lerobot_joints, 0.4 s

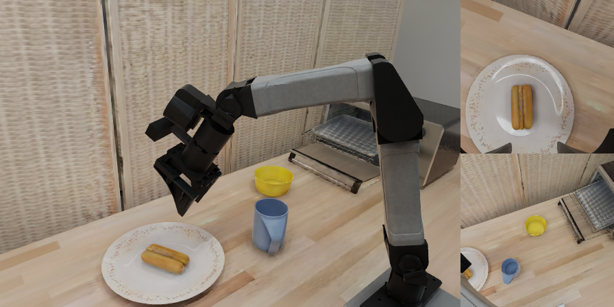R joints 39 106 91 -44 6 12, 345 263 152, 46 23 -85, 43 -90 -1, 57. Camera -177 596 557, 70 -58 -42, -62 -78 4
{"j1.pos": 38.5, "j2.pos": 106.4, "j3.pos": 91.3, "j4.pos": -44.3, "j5.pos": 6.3, "j6.pos": 11.8, "grip.pos": 77}

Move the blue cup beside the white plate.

{"j1.pos": 31.5, "j2.pos": 97.4, "j3.pos": 86.4, "j4.pos": -52.9, "j5.pos": 4.3, "j6.pos": 8.2, "grip.pos": 72}
